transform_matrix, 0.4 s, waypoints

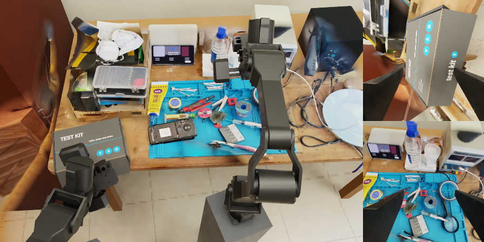R 311 -365 206, 59 -23 -77, -30 -95 5, 86. L 244 124 82, 79 -17 -59, -61 -6 -79, 86. Camera -179 10 859, 51 -19 -84, -36 -93 0
right matrix: 0.748 -0.305 0.590 0.311 -0.204 -0.951 -0.233 -0.365 0.632 0.055 -0.773 0.206; gripper: 0.086
left matrix: -0.094 -0.607 0.789 0.244 -0.984 -0.062 -0.165 0.124 0.149 -0.792 -0.592 0.082; gripper: 0.086

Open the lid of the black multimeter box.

right matrix: 0.748 -0.305 0.589 0.311 -0.204 -0.951 -0.233 -0.365 0.632 0.054 -0.773 0.206
left matrix: -0.228 -0.565 0.793 0.225 -0.974 0.132 -0.185 0.121 0.000 -0.814 -0.580 0.055
